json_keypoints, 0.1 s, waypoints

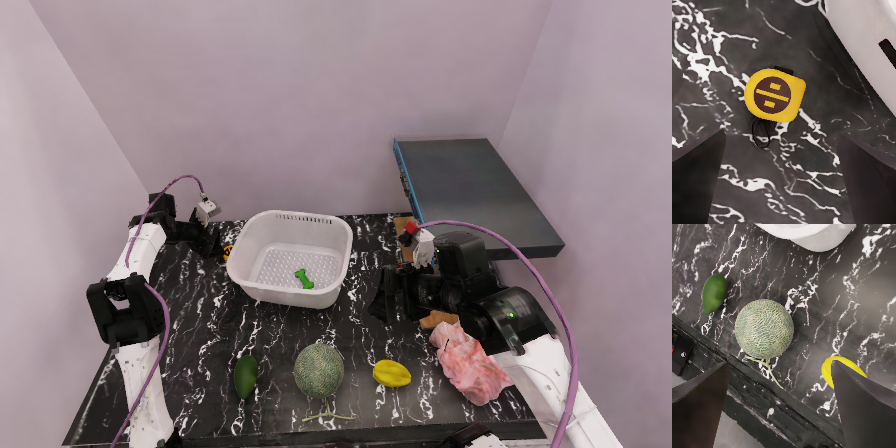R 233 -145 308, 54 60 -60, 44 -80 -41, 76. L 572 332 111, 51 -53 -68, -74 -68 -2, 81. Camera -68 -53 856, 69 0 -73, -3 -100 -3
{"right": {"points": [168.4, -216.4, 379.3, 212.2, -106.5, 327.3, 254.1, -183.4, 288.4]}, "left": {"points": [511.2, 396.3, 192.7, 534.7, 298.2, 110.3, 609.4, 366.7, 112.5]}}

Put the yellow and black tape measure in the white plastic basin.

{"right": {"points": [167.6, -216.4, 379.1, 212.1, -106.8, 327.0, 253.8, -184.1, 288.4]}, "left": {"points": [517.1, 408.7, 184.6, 536.4, 307.5, 104.7, 615.7, 371.3, 107.9]}}
